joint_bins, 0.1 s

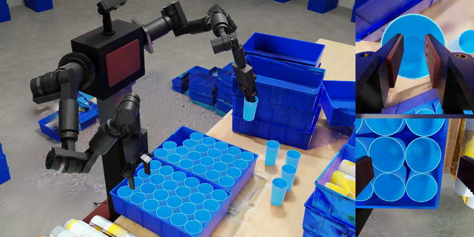R joints -65 49 121 -110 62 143 29, 446 -430 195, 3 1 -100, 2 -100 -1, 86. L joints -30 77 24 -44 -113 98 -117, 594 208 279, 14 34 -93, 92 -40 -1, 24. Camera 1207 -1295 1268, -46 68 -56, 83 56 0

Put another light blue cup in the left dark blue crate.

128 128 128 128 128 128 128 255 127 127 125 117 130 120 139 99
